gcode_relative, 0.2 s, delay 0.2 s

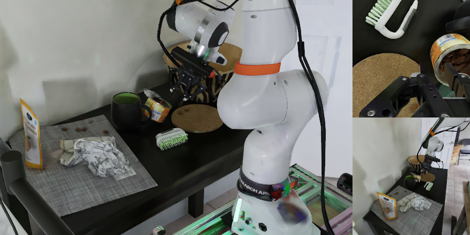R 507 -125 96, 18 42 -89, 86 37 34, 32. Camera -604 737 865, 68 -53 -51, -61 -79 0

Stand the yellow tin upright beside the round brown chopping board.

G91 G1 X-0.3 Y-0.2 Z-0.9 A0.0 B0.0 C0.0 S31.7
